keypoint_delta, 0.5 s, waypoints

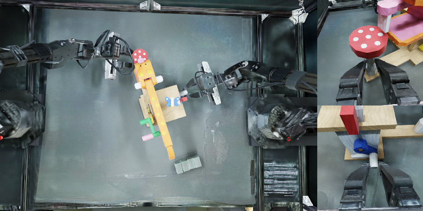R 146 793 91, -76 60 -26, -30 3 95, 14. L -26 778 197, 91 40 -7, -10 4 -99, 16. Camera 846, 6 100 5, 100 -6 0

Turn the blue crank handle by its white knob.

R497486510498503513506502486 L499505499499503514496504482
